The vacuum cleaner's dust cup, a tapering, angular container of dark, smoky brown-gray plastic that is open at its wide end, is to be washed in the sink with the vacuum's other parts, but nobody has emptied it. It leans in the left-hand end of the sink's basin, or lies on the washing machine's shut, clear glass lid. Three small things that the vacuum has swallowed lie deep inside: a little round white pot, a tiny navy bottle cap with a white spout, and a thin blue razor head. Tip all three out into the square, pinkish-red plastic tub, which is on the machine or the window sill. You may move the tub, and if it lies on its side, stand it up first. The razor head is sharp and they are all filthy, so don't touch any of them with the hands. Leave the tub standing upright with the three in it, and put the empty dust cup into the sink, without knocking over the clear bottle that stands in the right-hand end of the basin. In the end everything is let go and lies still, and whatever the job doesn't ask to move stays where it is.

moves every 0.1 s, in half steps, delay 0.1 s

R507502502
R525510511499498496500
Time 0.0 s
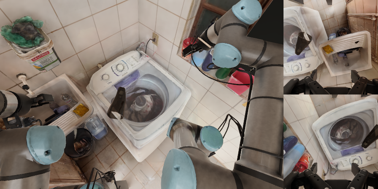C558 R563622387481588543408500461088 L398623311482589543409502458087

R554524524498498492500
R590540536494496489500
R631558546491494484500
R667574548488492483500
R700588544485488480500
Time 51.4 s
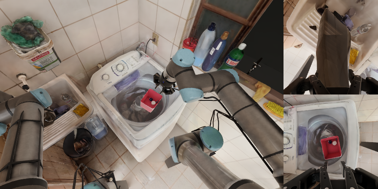C558 R526665358482596519567526431036 L375675317518598510517486598072

L494498489503492501490
L496498495
L499496498
hold
hold
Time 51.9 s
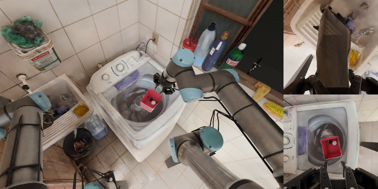C558 R526665358482596519567526431036 L374675315517598512513486598072

hold
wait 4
L491506505498502501490
L466522518499510503490
L432548537498524507490
L390580555496538512490
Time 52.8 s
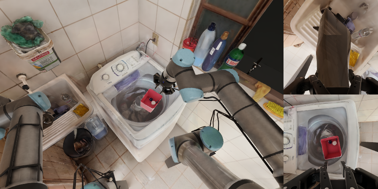C558 R526665358482596519567526431036 L372676316517598512515486598072

L350616570495550516490
L321652578494562519490
L354630561494550515490
L344654556492556515490
L338674547492558513490
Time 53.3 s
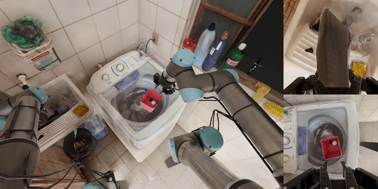C558 R526665358482596519567526431036 L350694326511599506541490591072

L332696538490562514490
L368660527491548511490
L377660517490546509490
L397644508492540507490
L417618504493534504490
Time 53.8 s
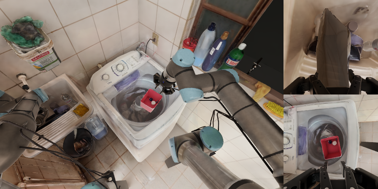C558 R526665358482596519567526431036 L331717331506600499562497578072

L444586502495524504490
L466554500496514501490
L481530500498508501490
L489516499
L494508500
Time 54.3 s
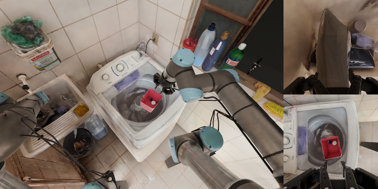C558 R526665358482596519567526431036 L322729331504600496571499570072

L497504499
hold
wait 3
L496512506
L486538515
L482550521
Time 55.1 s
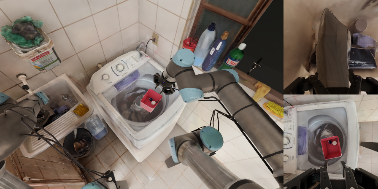C558 R526665358482596519567526431036 L322730332504600496572500570072

L483544518
L487532513
L492518509
L497510503
L499504503
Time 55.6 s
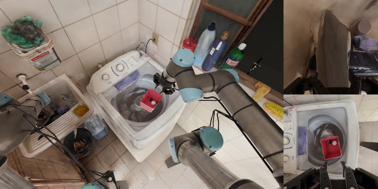C558 R526665358482596519567526431036 L320736334504600496572500570072

hold
hold
L502496499
L502496499
L502496499
L502496499
L502496499
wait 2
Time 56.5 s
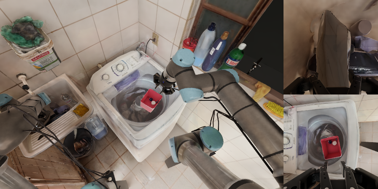C558 R526665358482596519567526431036 L320736334504600496572500570072

L500500500500500500516
L500500500500500500516
L500500500500500500516
L500500500500500500516
L500496500500500500514
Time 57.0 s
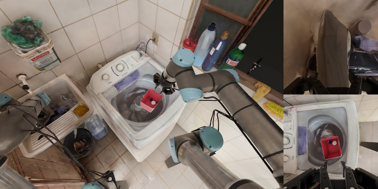C558 R526665358482596519567526431036 L320736334504600496572500570088

L500492500
L498480501
L499470503
L497462503
L497458503
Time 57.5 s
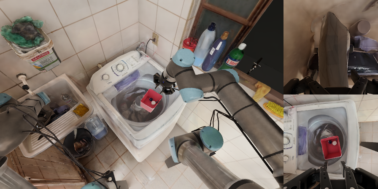C558 R526665358482596519567526431036 L320733334504600496572500570087

L497456503
L497454503
L497454503
L497452503
L497452503
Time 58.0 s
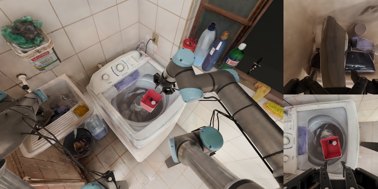C558 R526665358482596519567526431036 L319728334504600496572500570087

L497452503
L497452503
L499452503
L498464501
L498476501
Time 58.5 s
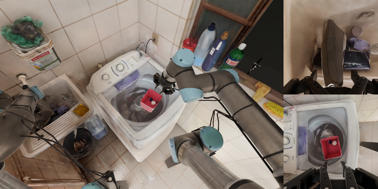C558 R526665358482596519567526431036 L319720334504600496572500570087

L498486501
L498492501
L498496501
hold
hold
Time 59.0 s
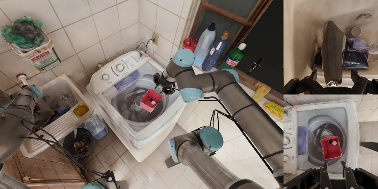C558 R526665358482596519567526431036 L319718334504600496572500570087

hold
hold
hold
hold
hold
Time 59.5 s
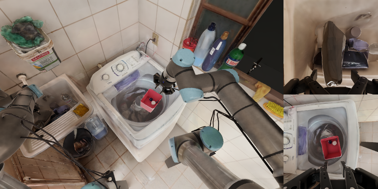C558 R526665358482596519567526431036 L319718335504600496572500570087

hold
hold
hold
hold
hold
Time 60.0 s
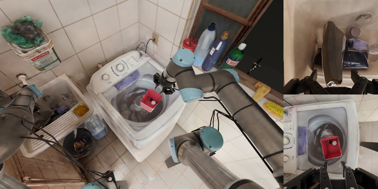C558 R526665358482596519567526431036 L319718335504600496572500570087

hold
hold
hold
hold
hold
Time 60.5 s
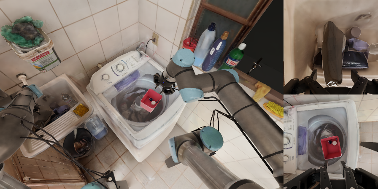C558 R526665358482596519567526431036 L319718335504600496572500570087

done
